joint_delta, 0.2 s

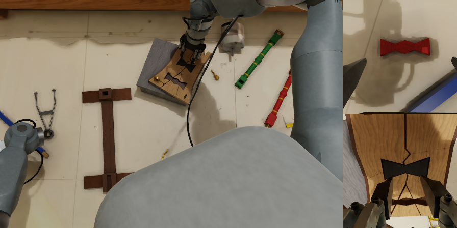R joints 26 65 -120 63 -145 -22 38, 466 -216 149, -17 24 -95, -82 -58 0, 36. L joints 39 -43 26 -67 -124 -23 -63, 404 518 61, 7 50 -86, 99 -14 0, 101. Camera 93 13 1203, 20 -9 -98, -41 -91 0

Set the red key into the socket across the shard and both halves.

L500481497547493515530501
